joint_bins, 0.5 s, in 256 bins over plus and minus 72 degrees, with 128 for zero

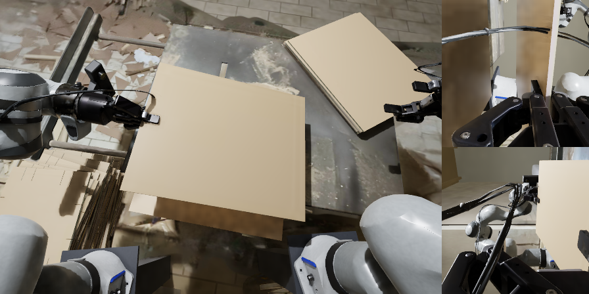R joints -66 18 11 -129 50 69 119, 344 -426 260, 18 98 1, 0 1 -100, 80. L joints -102 -39 116 -143 -43 113 -125, 362 135 173, -21 -97 -12, -2 -11 99, 7. Camera 76 2 676, 38 -5 -92, -6 -100 3

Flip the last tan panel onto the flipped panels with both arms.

128 128 128 128 128 128 128 233 123 122 142 128 139 132 133 0
